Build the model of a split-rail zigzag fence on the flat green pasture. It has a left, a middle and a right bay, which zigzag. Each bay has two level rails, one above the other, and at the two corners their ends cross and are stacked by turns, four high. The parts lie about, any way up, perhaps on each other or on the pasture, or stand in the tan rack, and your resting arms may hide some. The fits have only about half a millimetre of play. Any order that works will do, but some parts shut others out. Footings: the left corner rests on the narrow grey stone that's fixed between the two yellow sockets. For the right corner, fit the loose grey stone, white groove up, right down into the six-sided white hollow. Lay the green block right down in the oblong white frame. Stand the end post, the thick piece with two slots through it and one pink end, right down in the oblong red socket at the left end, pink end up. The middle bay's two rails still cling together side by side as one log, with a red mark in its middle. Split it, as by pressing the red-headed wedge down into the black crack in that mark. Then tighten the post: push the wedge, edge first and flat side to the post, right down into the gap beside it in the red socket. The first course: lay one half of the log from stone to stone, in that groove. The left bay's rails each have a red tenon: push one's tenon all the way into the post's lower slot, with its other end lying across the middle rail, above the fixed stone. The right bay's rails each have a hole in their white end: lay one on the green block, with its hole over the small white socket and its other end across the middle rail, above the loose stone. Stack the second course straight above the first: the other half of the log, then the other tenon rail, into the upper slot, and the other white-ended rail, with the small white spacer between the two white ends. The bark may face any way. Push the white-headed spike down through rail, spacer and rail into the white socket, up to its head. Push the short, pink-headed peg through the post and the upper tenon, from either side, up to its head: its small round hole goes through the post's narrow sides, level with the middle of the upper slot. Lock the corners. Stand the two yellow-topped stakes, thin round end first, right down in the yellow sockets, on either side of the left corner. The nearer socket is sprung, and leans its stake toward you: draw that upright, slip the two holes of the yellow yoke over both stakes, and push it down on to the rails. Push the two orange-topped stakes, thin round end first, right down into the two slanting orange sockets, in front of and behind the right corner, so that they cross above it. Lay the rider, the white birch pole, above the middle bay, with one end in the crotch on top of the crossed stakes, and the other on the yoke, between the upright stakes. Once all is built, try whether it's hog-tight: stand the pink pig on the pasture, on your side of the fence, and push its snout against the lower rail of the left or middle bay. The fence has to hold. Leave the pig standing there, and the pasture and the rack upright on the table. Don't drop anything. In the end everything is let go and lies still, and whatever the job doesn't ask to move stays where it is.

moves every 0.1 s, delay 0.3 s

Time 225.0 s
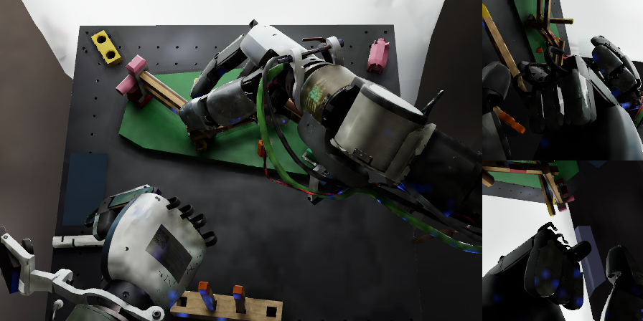C569 R487660327401508513485452414022 L471672292493596526553481583009

L491500513507505518496
L492501512507504518496
L492501513507504519496
L494502513506504519496
